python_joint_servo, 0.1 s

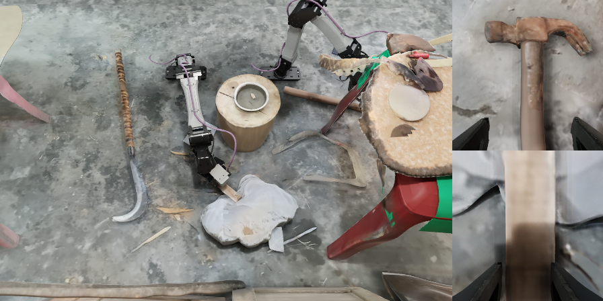R joints 11 144 116 -33 -18 -29, 567 -61 32, 39 40 -83, 71 -70 -1, 36. L joints 60 91 59 -29 -6 -10, 174 567 115, 14 47 -87, 95 -31 -2, 62. Camera 1056 -48 1297, -45 1 -89, 0 100 1
right.servo_j([0.197, 2.506, 2.019, -0.580, -0.319, -0.504])
right.gripper.move(0.036)
left.servo_j([1.042, 1.586, 1.025, -0.508, -0.113, -0.177])
left.gripper.move(0.062)

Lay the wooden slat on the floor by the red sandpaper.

right.servo_j([0.196, 2.517, 2.011, -0.562, -0.316, -0.499])
right.gripper.move(0.000)
left.gripper.move(0.063)
